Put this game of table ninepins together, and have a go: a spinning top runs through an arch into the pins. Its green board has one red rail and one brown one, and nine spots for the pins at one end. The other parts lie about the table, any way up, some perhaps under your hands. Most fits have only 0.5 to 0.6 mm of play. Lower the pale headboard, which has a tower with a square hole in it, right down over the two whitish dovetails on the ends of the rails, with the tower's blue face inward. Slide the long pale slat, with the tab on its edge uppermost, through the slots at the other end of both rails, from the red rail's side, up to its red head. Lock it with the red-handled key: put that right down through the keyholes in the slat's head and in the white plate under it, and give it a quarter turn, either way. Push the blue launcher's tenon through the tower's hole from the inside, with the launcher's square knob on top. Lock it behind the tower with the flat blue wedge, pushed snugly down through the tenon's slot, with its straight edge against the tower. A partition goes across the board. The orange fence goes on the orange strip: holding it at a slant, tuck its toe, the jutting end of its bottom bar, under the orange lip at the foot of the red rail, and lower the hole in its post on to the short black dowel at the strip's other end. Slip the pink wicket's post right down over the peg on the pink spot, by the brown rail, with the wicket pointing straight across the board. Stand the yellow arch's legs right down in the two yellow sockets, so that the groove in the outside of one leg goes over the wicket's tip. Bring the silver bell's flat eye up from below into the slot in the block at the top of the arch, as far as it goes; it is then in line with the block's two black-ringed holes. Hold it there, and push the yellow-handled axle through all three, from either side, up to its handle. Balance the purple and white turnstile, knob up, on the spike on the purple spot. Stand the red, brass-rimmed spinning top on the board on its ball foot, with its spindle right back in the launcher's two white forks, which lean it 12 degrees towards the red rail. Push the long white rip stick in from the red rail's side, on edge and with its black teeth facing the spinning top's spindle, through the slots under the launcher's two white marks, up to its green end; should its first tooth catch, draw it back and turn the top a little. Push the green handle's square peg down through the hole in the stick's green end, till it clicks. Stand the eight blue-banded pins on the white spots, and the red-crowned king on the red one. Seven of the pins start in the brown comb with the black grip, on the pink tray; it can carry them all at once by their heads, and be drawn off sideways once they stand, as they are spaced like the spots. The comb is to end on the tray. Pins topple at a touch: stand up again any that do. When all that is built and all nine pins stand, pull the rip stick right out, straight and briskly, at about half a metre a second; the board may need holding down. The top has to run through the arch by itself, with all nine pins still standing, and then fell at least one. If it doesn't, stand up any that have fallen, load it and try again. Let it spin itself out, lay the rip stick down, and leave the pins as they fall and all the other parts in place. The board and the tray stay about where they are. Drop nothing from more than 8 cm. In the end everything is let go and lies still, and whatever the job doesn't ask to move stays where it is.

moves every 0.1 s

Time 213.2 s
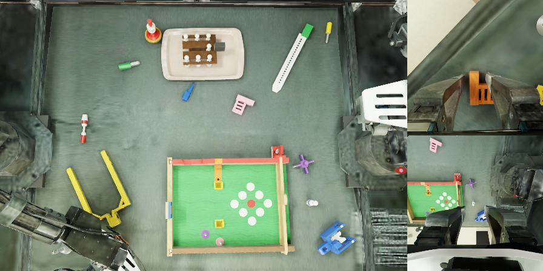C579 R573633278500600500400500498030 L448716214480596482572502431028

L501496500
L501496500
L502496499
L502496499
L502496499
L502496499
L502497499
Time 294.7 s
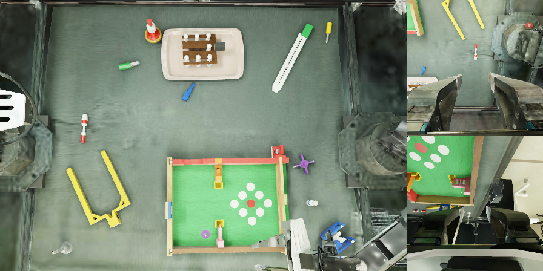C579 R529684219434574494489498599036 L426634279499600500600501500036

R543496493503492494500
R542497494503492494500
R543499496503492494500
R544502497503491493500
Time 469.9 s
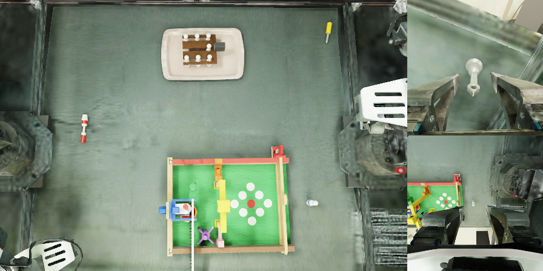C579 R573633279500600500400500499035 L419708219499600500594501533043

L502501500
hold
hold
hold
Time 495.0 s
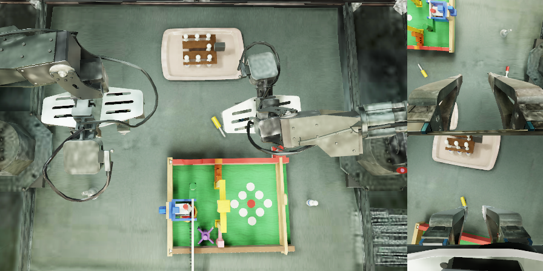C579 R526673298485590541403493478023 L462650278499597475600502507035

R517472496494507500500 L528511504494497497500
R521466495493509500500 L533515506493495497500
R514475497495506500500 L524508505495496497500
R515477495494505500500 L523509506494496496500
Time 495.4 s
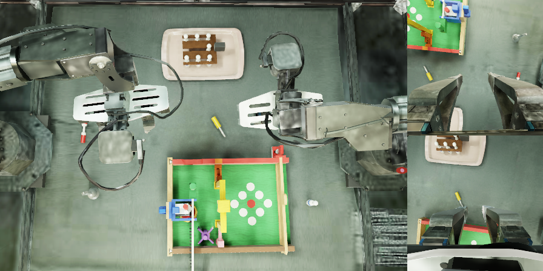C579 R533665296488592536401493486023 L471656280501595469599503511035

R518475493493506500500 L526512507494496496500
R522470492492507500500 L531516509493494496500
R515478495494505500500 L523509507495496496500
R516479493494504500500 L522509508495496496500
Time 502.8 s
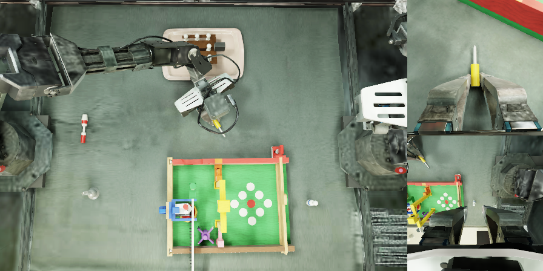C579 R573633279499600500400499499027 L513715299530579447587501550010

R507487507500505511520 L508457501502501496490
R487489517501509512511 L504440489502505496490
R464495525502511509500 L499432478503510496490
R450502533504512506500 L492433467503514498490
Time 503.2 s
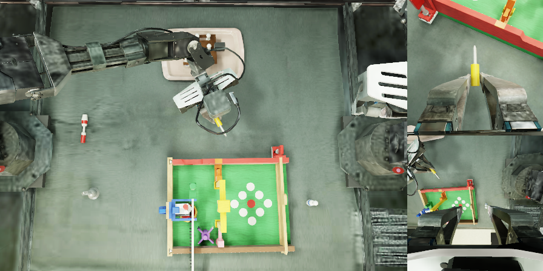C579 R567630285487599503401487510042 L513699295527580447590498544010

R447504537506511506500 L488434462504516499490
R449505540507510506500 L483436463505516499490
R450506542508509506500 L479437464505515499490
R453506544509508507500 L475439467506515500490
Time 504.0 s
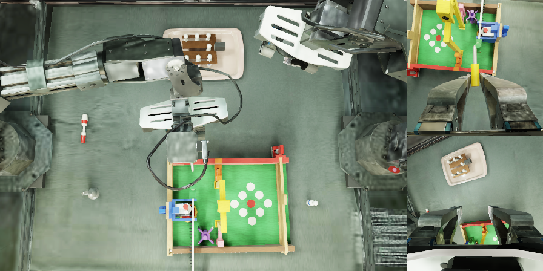C579 R531637314477594526407471522042 L495662272505589454600498507010

R458504548515502507500 L461448476508512501490
R457503547516500508500 L464461482507510502490
R457502547517499508500 L468473487506508504490
R455501545519497508500 L480485493504504503490
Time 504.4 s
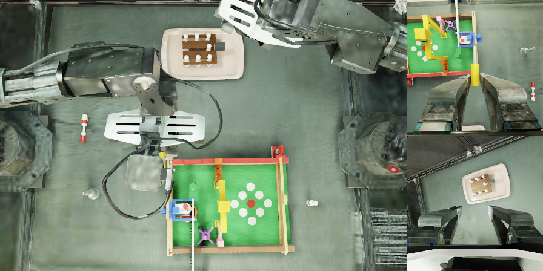C579 R515642329471586543409461516042 L484651266496592462600502495010

R454499544520495508500 L491492497
R451497540521492508500 L497494498
R449495537522490508500 L498496498
R443494527523485508500 L499495498
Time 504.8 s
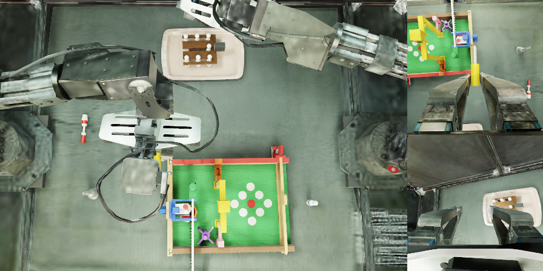C579 R497646343460571558412453496042 L482650266495593463600503495010

R438493518524482507500 L499496498
R437492506524479507500 L500496498
R436492497524476507500 L499497498
R436492484523474506500
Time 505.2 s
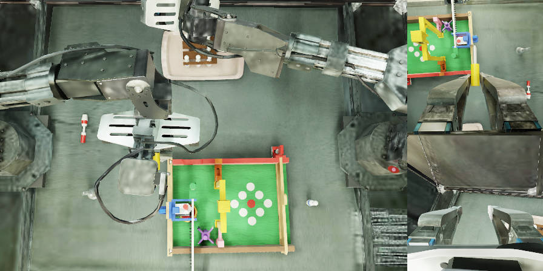C579 R475650346441552562420453463042 L482649265496593463600502495010

R438492476522473505500
R443494466520472505500
R447495459519471504500
R453497452517471504500
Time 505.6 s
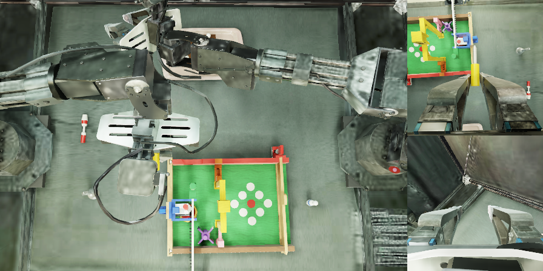C579 R456655336422538549439463430042 L482649265496593463600502495010

R458498448516472504500
R464499444514473503500
R468502441513473502500
R474502439511473502500
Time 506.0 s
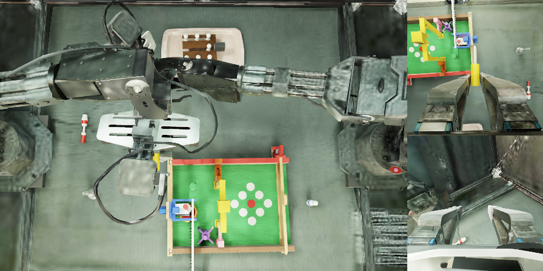C579 R443663318409532527465476409042 L482649265496593463600502495010

R478503438511474502500
R483503438510475502500
R486505437509475502500
R490506437507475501500
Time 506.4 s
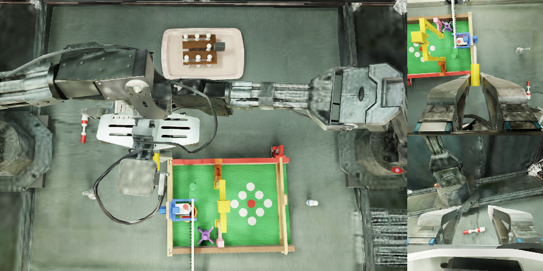C579 R438672298406533502494488401042 L482649265496593463600502495010

R493507437507476501500
R497509437507476501500
R500510438506476501500
R503511440505477501500
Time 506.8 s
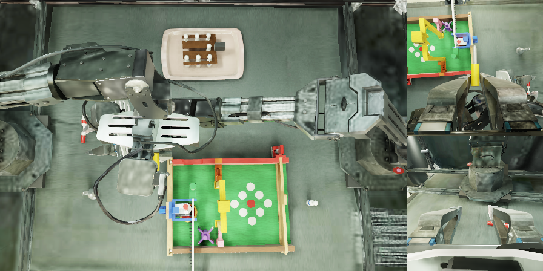C579 R437683278410537478522495403042 L482649265496593463600502495010

R505513442505478501500
R505516445504480501500
R505519447503481501500
R501523458502486502500
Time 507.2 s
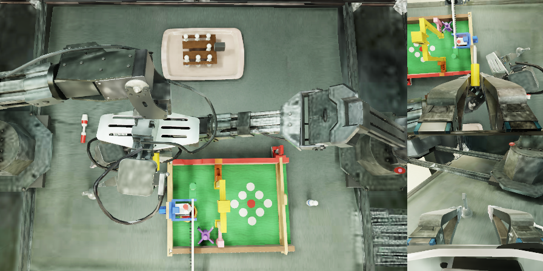C579 R440698261418541459545500410042 L482649265496593463600502495010

R497527468501490503500
R490517483500495504500
R483504492499499506500
R485488497498501506500
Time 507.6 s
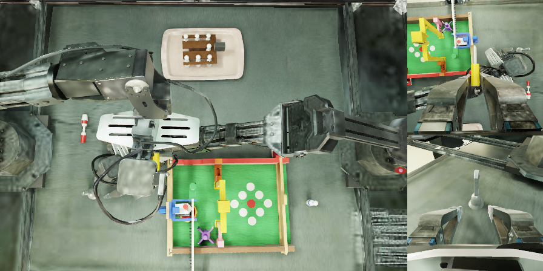C579 R438711256421542455550502413042 L482649265496593463600502495010

R491480497498501505500
R494475496499500504500
R495475496499500504500
R496476496499500504500
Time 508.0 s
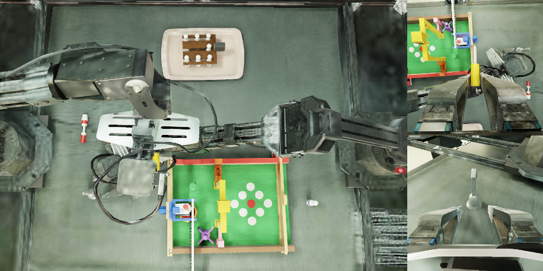C579 R437711256420541456549502413042 L482649265496593463600502495010

R496476495498500504500
R497478495499499503500
R497479497499499503500
R498484499
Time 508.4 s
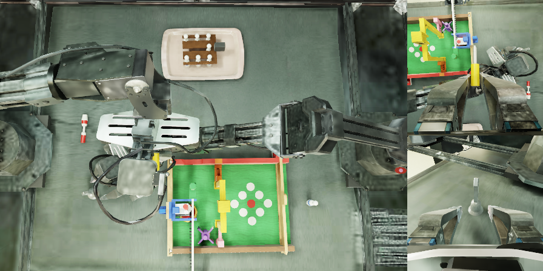C579 R436708255420539455550502413042 L482649265496593463600502495010

R498490501
R499495500
R499497500
hold
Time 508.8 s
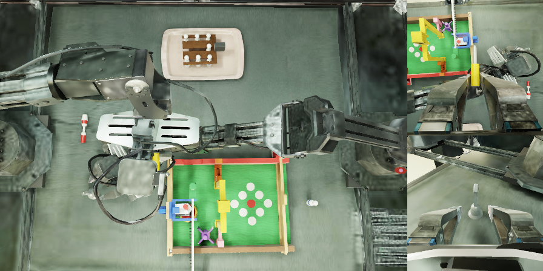C579 R436706255419538455550503413042 L482649265496593463600502495010

hold
hold
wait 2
R497505499500507500500
R495508497499513500500
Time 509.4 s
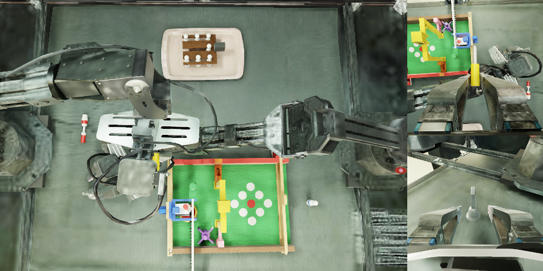C579 R435705255417536459546503411042 L482649265496593463600502495010

R498511495500511499500
R502511495500505497500
R504510499500502497500
R504509503
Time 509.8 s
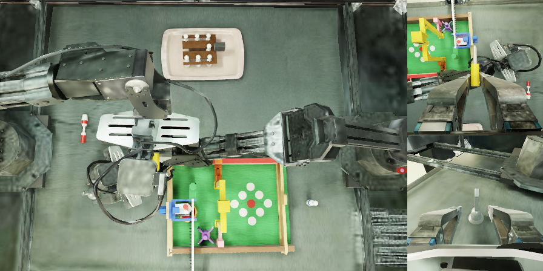C579 R434706253414537464540503408042 L482649265496593463600502495010

R503508503
R503508504
R503506502
R502505502
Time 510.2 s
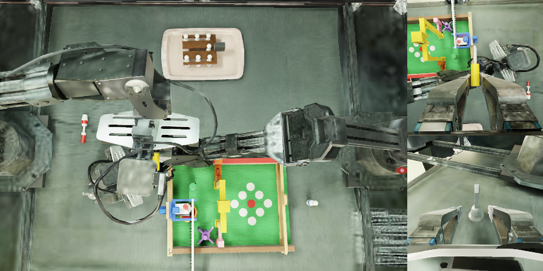C579 R435707253415538464540502408042 L482649265496593463600502495010

R497505500500500501500
R492503499
R492505498
R494510498
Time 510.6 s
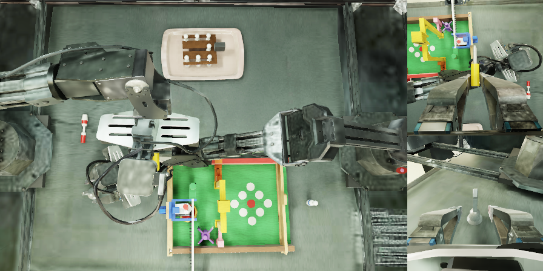C579 R433706253414536464539504408042 L482649265496593463600502495010

R496514497
R497517498
R498517497
R497515498500500499500
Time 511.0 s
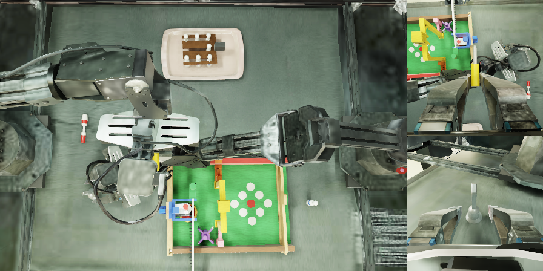C579 R432709254414537465539503408042 L482649265496593463600502495010

R498514496
R498511496
R499509497
R499508497
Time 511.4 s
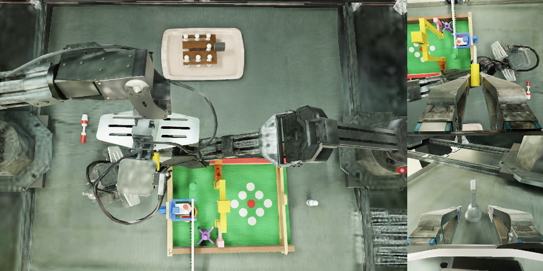C579 R432710254414537465539503408042 L482649265496593463600502495010

R499508497
R499508496
R500507497
R500503497
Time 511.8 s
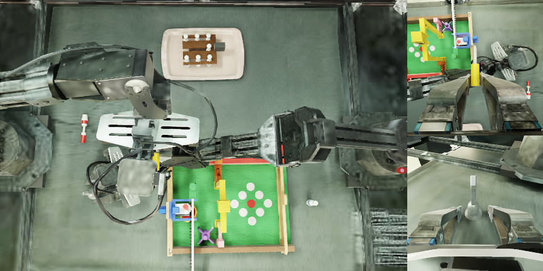C579 R432712253414538465539503408042 L482649265496593463600502495010

R500501497
R500500498
hold
hold
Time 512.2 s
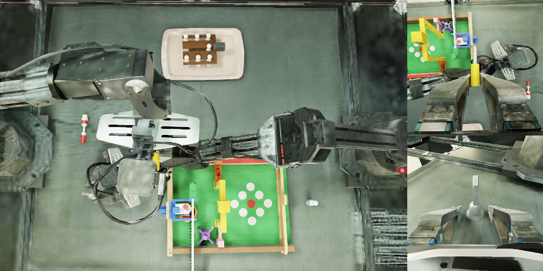C579 R432712253414537465539503408042 L482649265496593463600502495010

R500500500500500499460
R500500500500500499460
R500500500500500500472
R500500500500500500479
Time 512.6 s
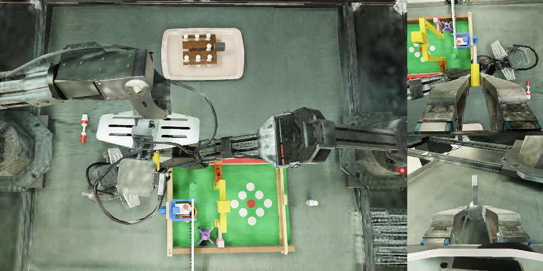C579 R432712253414538465539502408021 L482649265496593463600502495010

R500500500500500500479
R500500500501500500479
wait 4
L489498502502501501490
L478496503504501502490
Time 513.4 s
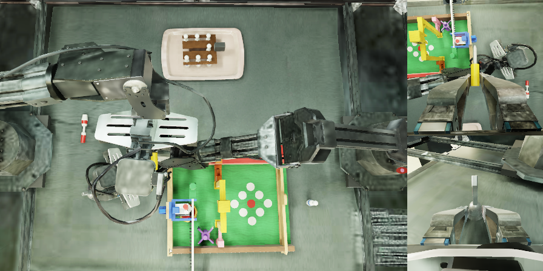C579 R432712253414538465539503408021 L480649266495593464600503495010

L468489505506501501490
L464485505507501500491
L469486505507501500490
L468488506507500500490
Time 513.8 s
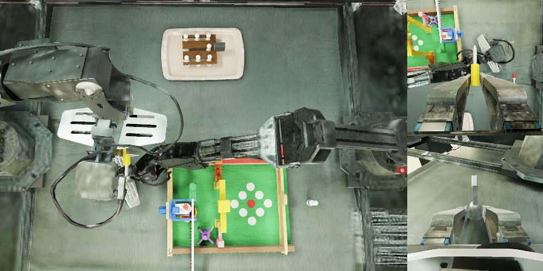C579 R432712253414538465539503408021 L469644268495596471600503494010

L466489508507500501490
L471491506506500500491
R502486504 L475491506506500500490
R503472509 L476491507506499499490
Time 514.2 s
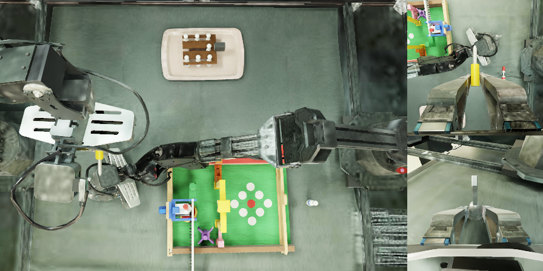C579 R432712253415539465539503408021 L458639270496598478600503494010

R503469509 L481493505505499499491
R505460512 L491498503
R509457514 L498502501
R511453514 L500503501
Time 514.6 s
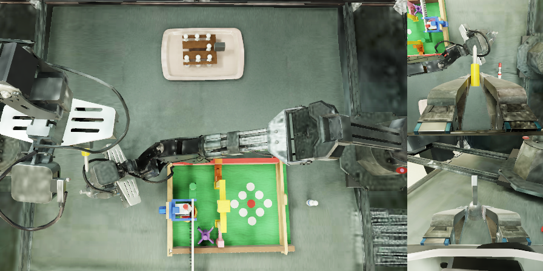C579 R435701254415539464540503408021 L454637271498598481600501495010

R516454506497501501490 L501503500
R521457496496501501490 L501503500
R524460490494500500490 L501503500
R518471490495500500490 L501503500
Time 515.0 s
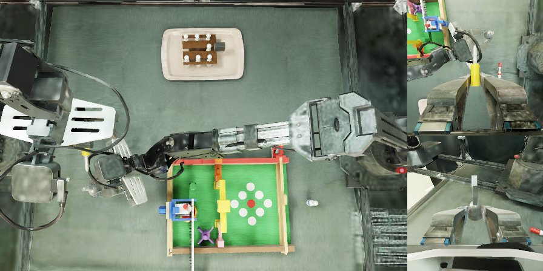C579 R441688254415538464539500408021 L454637271498598482600501495010

R519473484494500501490 L501503500
R523476481493500501490 L501502500
R527471478492500502490
R520477483493500502490
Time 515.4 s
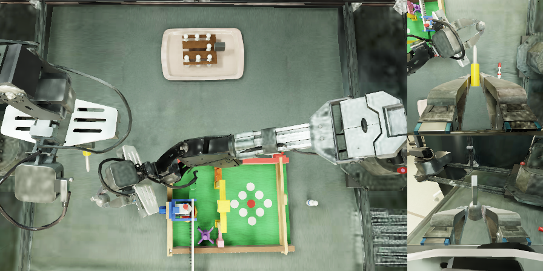C579 R448681248414534461539494408021 L455638271497598482600502495010

R521477484493501503490
R524477484493502503490
R528473480492502503490
R520479484494501502490
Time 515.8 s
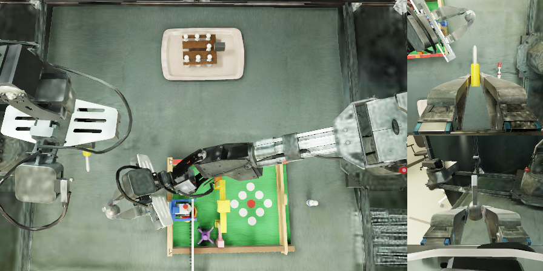C579 R456673242413529461538490408021 L455638271497598482600502495010

R522480486495502503490
R526479488495503504490
R530475486494504504490
R521482488495502503490
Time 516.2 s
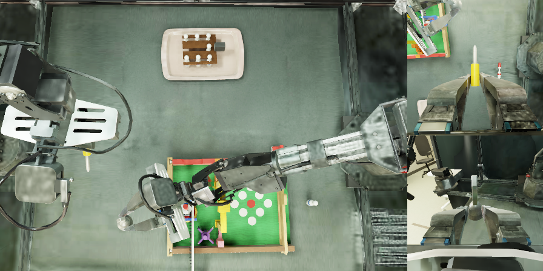C579 R464666237411524462536488408021 L455638271497598482600502495010

R523484491495503502490
R528485494496504502490
R533480492496505503490
R536482491496505503490
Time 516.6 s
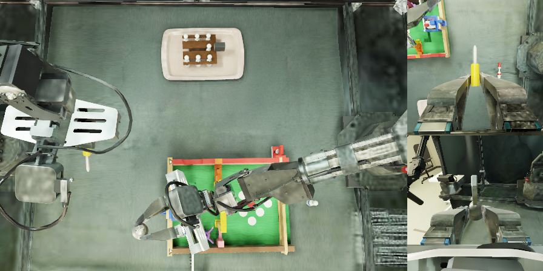C579 R474659234408519465533487406021 L455638271497598482600502495010

R538484494496506502490
R537487497496506501490
R538490499497506500490
R539495501497506499490
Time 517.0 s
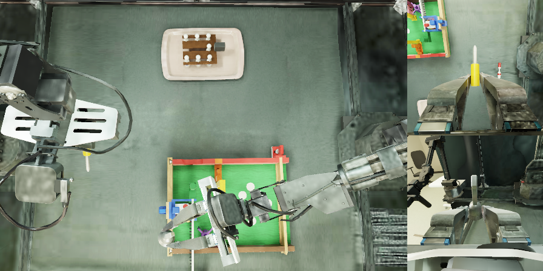C579 R487653232406516470528486405021 L455638271497598482600502495010

R539497502498506499490
R540501504499506497490
R541505505499505496490
R541507506499505496490
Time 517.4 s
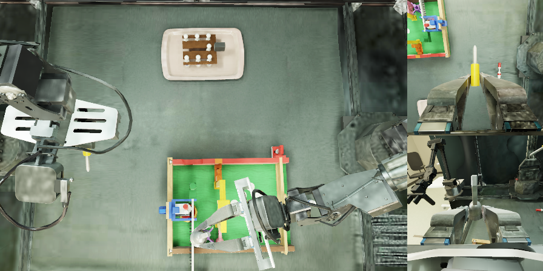C579 R502650233405517475522485404021 L455638271497598482600502495010

R526510505500504496490
R526514506501504495490
R531518508502504494490
R538519508502504493490
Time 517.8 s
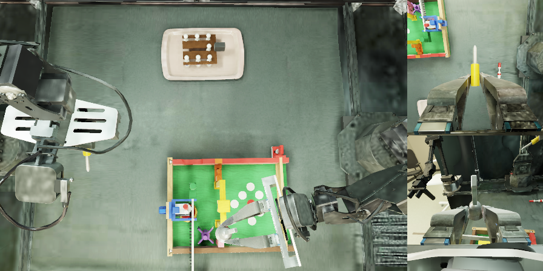C579 R513651234405521479518485403021 L455638271497598482600502495010

R525517506501503495490
R524522507502502494490
R527527511504502493490
R534529510504502492490
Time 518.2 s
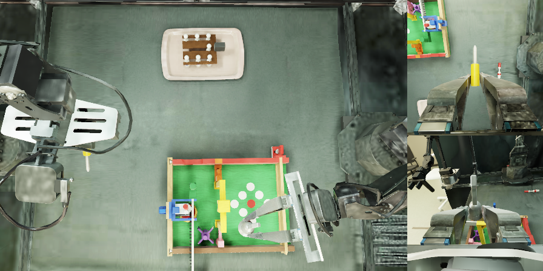C579 R522654236405525480516485403021 L455638271497598482600502495010

R523525507503502493490
R519530509505503493490
R520537513507504492490
R524543514509504491490
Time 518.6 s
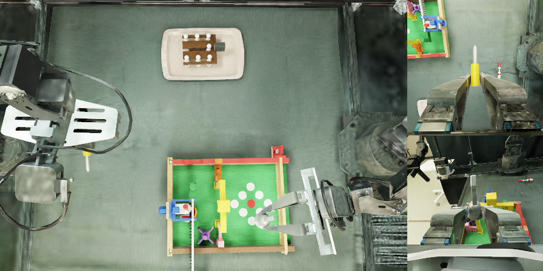C579 R531662240407532484513487402021 L455638271497598482600502495010

R514546515510505492490
R503549517511507494490
R497552518513508495490
R497542513511505496490
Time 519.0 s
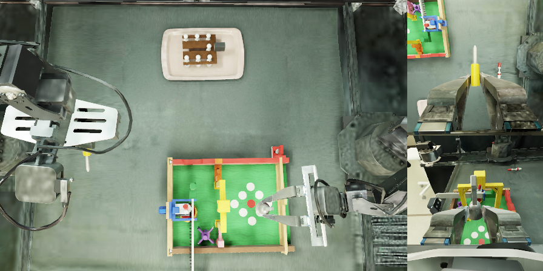C579 R533674245408538494504496400021 L455638271497598482600502495010

R492540510509503497490
R487541510507503499490
R485543513508504499490
R490532512507503499490
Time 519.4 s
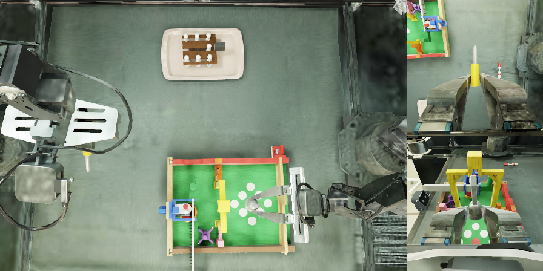C579 R529685246408538500501501400021 L455638271497598482600502495010

R490525506504501500490
R488521502
R487519501501500500490
R487516501
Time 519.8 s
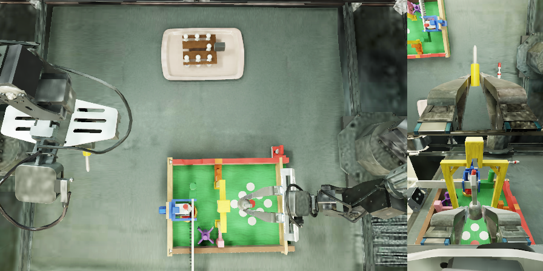C579 R526690246407537500501501400021 L455638271497598482600502495010

R491512502
R492510502
R492510502
R491510502
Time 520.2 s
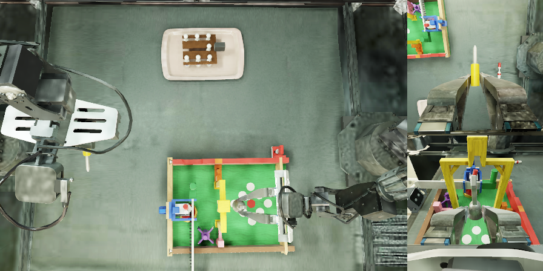C579 R523692245407537499501501400021 L455638271497598482600502495010

R492511503501500499490
R492510503
R493510503
R495509503
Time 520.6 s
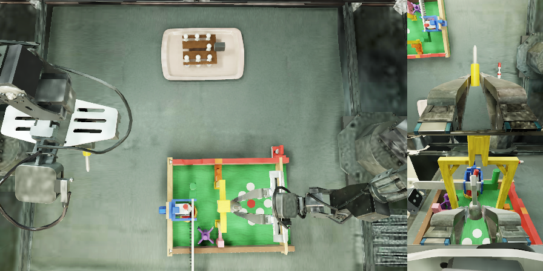C579 R520693245407537498502501400021 L455638271497598482600502495010

R497508503
R498507504
R499507504
R499507504
R499507504
